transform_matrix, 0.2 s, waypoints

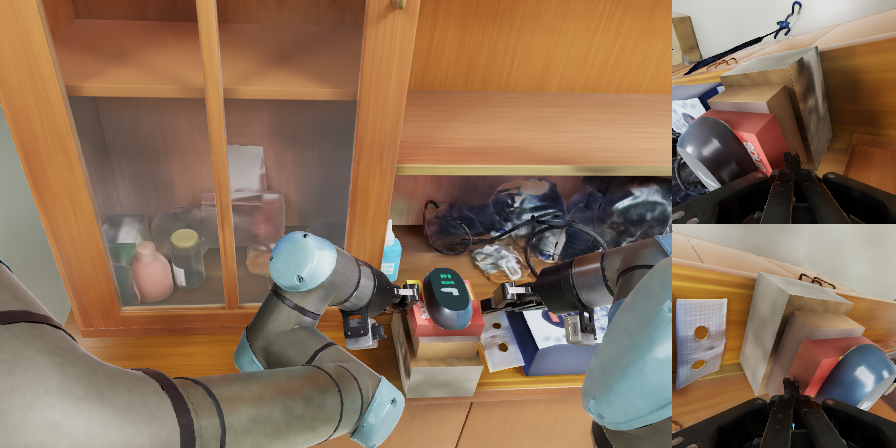R 621 -347 153, 42 56 -71, -27 83 49, 0. L 626 -197 149, 40 -58 -71, 30 82 -50, 0. Camera 4 1 816, 78 -10 -62, -8 -100 6
right matrix: -0.864 -0.273 0.423 0.621 0.016 0.825 0.564 -0.347 -0.503 0.494 -0.709 0.153; gripper: 0.000
left matrix: -0.866 0.296 0.403 0.626 0.010 0.816 -0.578 -0.197 -0.500 -0.496 -0.710 0.149; gripper: 0.000

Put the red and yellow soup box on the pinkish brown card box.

right matrix: -0.865 -0.277 0.419 0.601 0.011 0.823 0.567 -0.356 -0.502 0.495 -0.709 0.181; gripper: 0.040
left matrix: -0.866 0.296 0.403 0.605 0.010 0.817 -0.577 -0.186 -0.500 -0.496 -0.710 0.177; gripper: 0.040
